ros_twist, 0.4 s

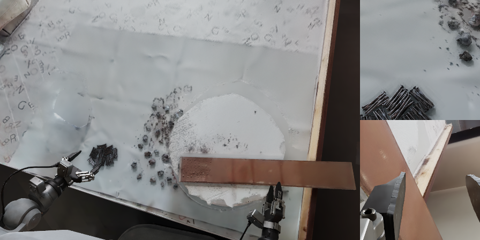R 318 -356 173, 97 -5 -23, 20 -31 93, 46. L 301 320 189, 78 -23 -57, -28 -96 0, 100. Camera 172 -208 1119, 32 22 -92, 21 -97 -16

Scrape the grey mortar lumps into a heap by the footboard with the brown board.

right_twist: {linear: {x: -0.028, y: -0.039, z: -0.065}, angular: {x: -0.43, y: -0.15, z: 0.13}}
right_gripper: {position: 0.045}
left_twist: {linear: {x: 0.000, y: 0.000, z: 0.000}, angular: {x: 0.00, y: 0.00, z: 0.00}}
left_gripper: {position: 0.100}
